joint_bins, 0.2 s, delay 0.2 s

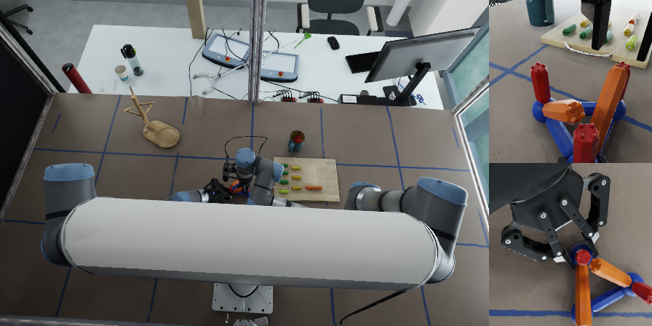R joints 26 -38 88 -99 107 -18, 404 14 114, 1 -2 -100, 100 -2 1, 36. L joints -19 -113 -77 -173 -85 -20, 400 90 20, 39 -67 -63, -86 -50 0, 34. Camera -144 5 1489, 44 1 -90, 4 -100 1

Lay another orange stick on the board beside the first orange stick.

127 127 125 131 127 128 104 128 128 128 128 128 128 1
